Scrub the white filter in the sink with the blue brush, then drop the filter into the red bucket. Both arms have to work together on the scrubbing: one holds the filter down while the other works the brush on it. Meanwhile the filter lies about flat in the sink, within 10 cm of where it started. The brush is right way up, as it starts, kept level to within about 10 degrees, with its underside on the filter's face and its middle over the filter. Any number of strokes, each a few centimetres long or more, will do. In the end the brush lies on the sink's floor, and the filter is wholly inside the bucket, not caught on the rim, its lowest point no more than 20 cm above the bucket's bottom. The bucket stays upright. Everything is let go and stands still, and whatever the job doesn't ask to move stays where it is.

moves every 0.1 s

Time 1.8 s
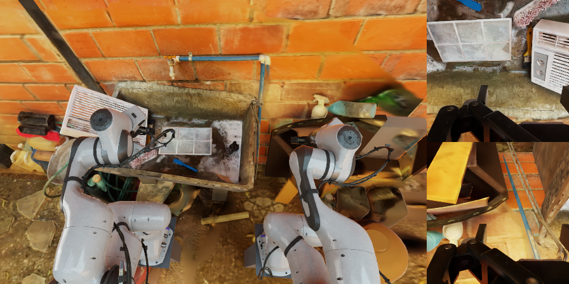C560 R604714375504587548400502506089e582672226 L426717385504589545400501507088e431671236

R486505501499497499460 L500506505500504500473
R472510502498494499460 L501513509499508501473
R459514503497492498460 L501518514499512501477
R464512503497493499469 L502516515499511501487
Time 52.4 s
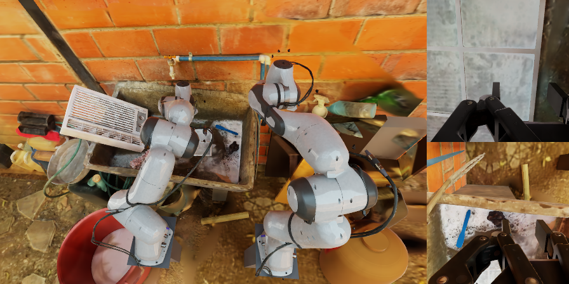C560 R566729412500600499497499400038e581645295 L462808451497599485500515599062e466682357

L506513506499499497500
L507512506499499497500
L507512505499499497500
L507512505499499497500
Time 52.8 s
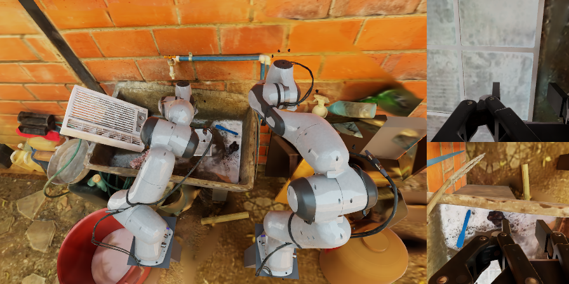C560 R566729412500600499497499400038e581645295 L463808451497599485500515599062e465683358

L505511505499499497500
L502508504
L501504502
hold
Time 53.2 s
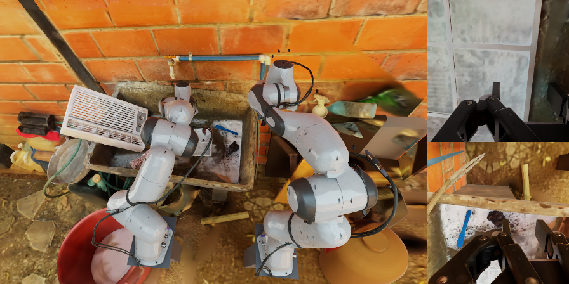C560 R566729412500600499497499400038e581645295 L464811453499599485499515599062e465685359

hold
L501499497
L500499497
L500499497
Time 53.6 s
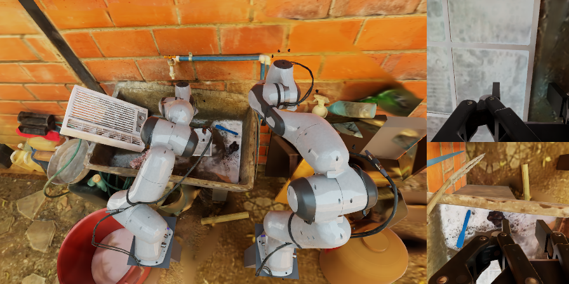C560 R566729412500600499497499400038e581645295 L464811453500599485500515599062e465685360

L500499497
L500499495
L500498493
L500498489
L500497484
L500497479
L500496474499501500500
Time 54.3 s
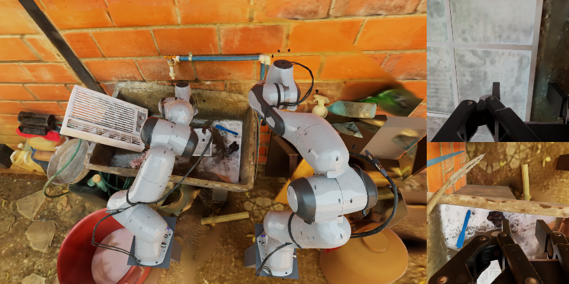C560 R566729412500600499497499400038e581645295 L464811452500599485500515599062e465684359

L502497470
L503497469500502500500
L504497469500503501500
L504497469501503501500
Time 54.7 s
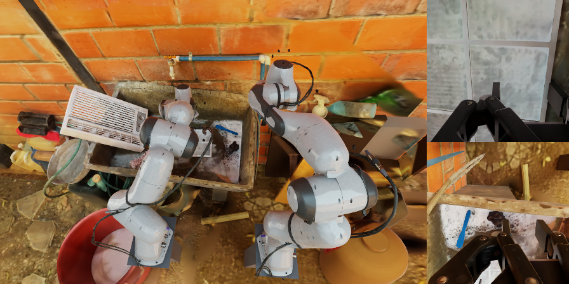C560 R566729412500600499497499400038e581645295 L465811446501598483502517598062e465681357

L503497470501503501500
L503497469502503501500
L502497469502503502500
L502497469502504502500
